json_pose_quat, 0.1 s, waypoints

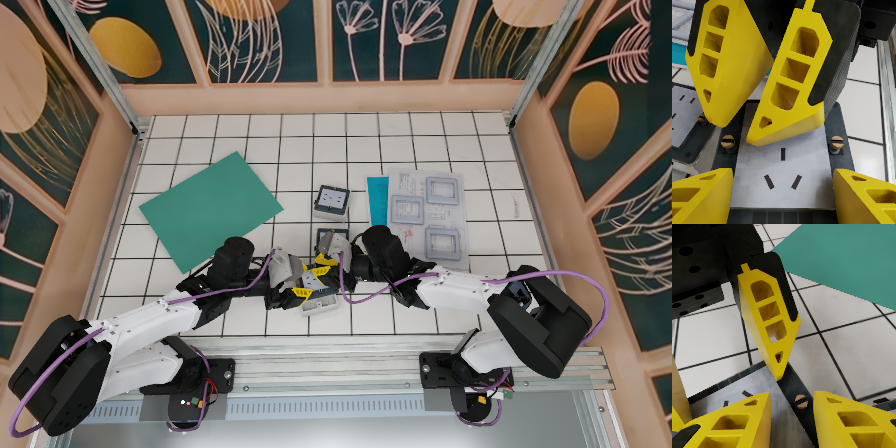R 208 14 114, 23 88 -41, 96 -27 -3, 21. L 179 47 104, 20 -87 -46, -97 -23 1, 50. Camera -142 -20 933, 49 -1 -87, -2 -100 0
{"right": {"position": [0.208, 0.014, 0.114], "rotation": [0.339, -0.674, -0.501, -0.423], "gripper": 0.021}, "left": {"position": [0.179, 0.047, 0.104], "rotation": [0.327, 0.673, -0.527, 0.404], "gripper": 0.050}}

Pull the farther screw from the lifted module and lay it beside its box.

{"right": {"position": [0.214, 0.020, 0.110], "rotation": [0.333, -0.679, -0.496, -0.426]}, "left": {"rotation": [0.327, 0.670, -0.527, 0.408], "gripper": 0.045}}
